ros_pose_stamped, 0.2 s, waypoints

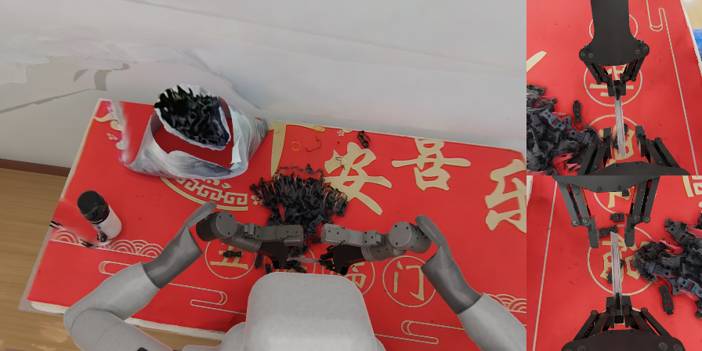R 315 -80 112, 1 64 -77, 100 -2 0, 10. L 312 -8 140, -1 -75 -67, -100 2 -1, 29. Camera -38 57 1239, 46 3 -89, 6 -100 0
right_pose: {position: {x: 0.3146, y: -0.0801, z: 0.1120}, orientation: {x: -0.671, y: -0.659, z: -0.242, w: 0.239}}
right_gripper: {position: 0.0101}
left_pose: {position: {x: 0.3122, y: -0.0080, z: 0.1396}, orientation: {x: 0.638, y: -0.653, z: 0.289, w: 0.288}}
left_gripper: {position: 0.0291}

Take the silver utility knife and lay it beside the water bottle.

right_pose: {position: {x: 0.3149, y: -0.0780, z: 0.1148}, orientation: {x: -0.667, y: -0.662, z: -0.240, w: 0.243}}
right_gripper: {position: 0.0000}
left_pose: {position: {x: 0.3140, y: -0.0159, z: 0.1236}, orientation: {x: 0.640, y: -0.652, z: 0.286, w: 0.289}}
left_gripper: {position: 0.0277}
